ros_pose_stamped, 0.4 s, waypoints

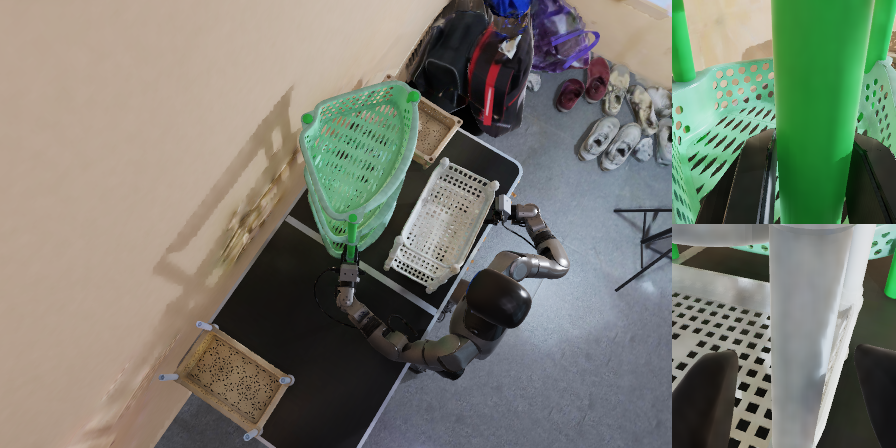R 139 -303 138, 87 45 -18, 46 -89 -2, 44. L 395 19 187, 47 -88 -1, -88 -47 0, 22. Camera 240 350 1669, 15 -24 -96, -84 -54 0
right_pose: {position: {x: 0.1394, y: -0.3026, z: 0.1382}, orientation: {x: -0.748, y: -0.177, z: -0.620, w: 0.157}}
right_gripper: {position: 0.0438}
left_pose: {position: {x: 0.3948, y: 0.0193, z: 0.1871}, orientation: {x: 0.608, y: -0.366, z: 0.604, w: 0.363}}
left_gripper: {position: 0.0223}

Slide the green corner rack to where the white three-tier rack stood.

right_pose: {position: {x: 0.1395, y: -0.3024, z: 0.1380}, orientation: {x: -0.747, y: -0.177, z: -0.621, w: 0.158}}
right_gripper: {position: 0.0444}
left_pose: {position: {x: 0.4026, y: 0.0029, z: 0.1851}, orientation: {x: 0.603, y: -0.377, z: 0.593, w: 0.377}}
left_gripper: {position: 0.0000}
